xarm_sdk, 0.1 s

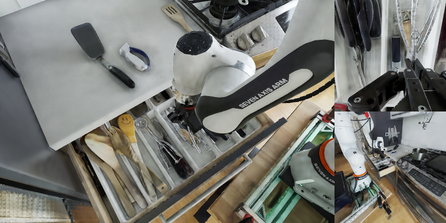R 389 192 -62, -3 0 -100, 13 99 0, 9. Camera 209 442 591, 33 -31 -89, -68 -73 0
arm.set_servo_cartesian([389.1, 191.9, -62.3, -179.9, -1.7, 172.7])
arm.set_gripper_position(84)

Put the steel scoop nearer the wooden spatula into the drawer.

arm.set_servo_cartesian([393.0, 191.9, -95.7, -180.0, -0.8, 172.0])
arm.set_gripper_position(0)
